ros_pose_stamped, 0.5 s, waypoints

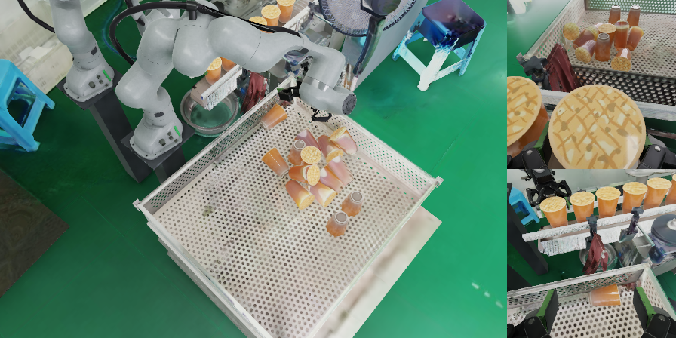R 375 -554 221, 20 82 -54, 97 -24 -1, 88. L 331 -192 92, 14 -85 -50, -99 -17 1, 88. Camera -459 -1096 1399, 36 30 -88, 65 -76 0
right_pose: {position: {x: 0.3750, y: -0.5538, z: 0.2212}, orientation: {x: -0.692, y: -0.538, z: -0.378, w: 0.298}}
right_gripper: {position: 0.0876}
left_pose: {position: {x: 0.3308, y: -0.1923, z: 0.0919}, orientation: {x: 0.663, y: -0.557, z: 0.381, w: 0.324}}
left_gripper: {position: 0.0876}

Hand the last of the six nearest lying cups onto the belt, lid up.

right_pose: {position: {x: 0.3749, y: -0.5540, z: 0.2214}, orientation: {x: -0.692, y: -0.539, z: -0.377, w: 0.298}}
right_gripper: {position: 0.0875}
left_pose: {position: {x: 0.3280, y: -0.1906, z: 0.0866}, orientation: {x: 0.669, y: -0.557, z: 0.375, w: 0.318}}
